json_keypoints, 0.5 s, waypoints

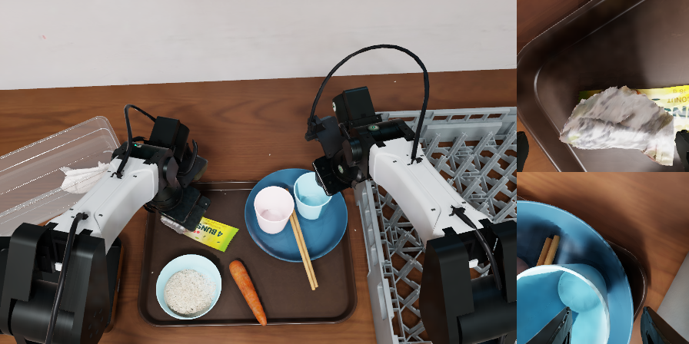R 424 -142 110, 30 20 -93, 42 -91 -6, 41. L 398 157 58, 18 1 -98, -49 -87 -10, 90. Camera 2 -7 879, 50 0 -87, -4 -100 -2
{"right": {"points": [387.9, -166.1, 221.7, 411.0, -114.5, 111.6, 436.4, -169.4, 107.9]}, "left": {"points": [375.8, 156.3, 176.5, 370.9, 110.0, 53.0, 424.4, 204.9, 63.9]}}

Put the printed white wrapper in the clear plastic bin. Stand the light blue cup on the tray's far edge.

{"right": {"points": [388.4, -163.0, 198.5, 410.1, -116.2, 87.2, 430.5, -163.1, 83.3]}, "left": {"points": [372.3, 152.6, 151.4, 366.5, 111.4, 27.9, 416.3, 199.2, 37.9]}}
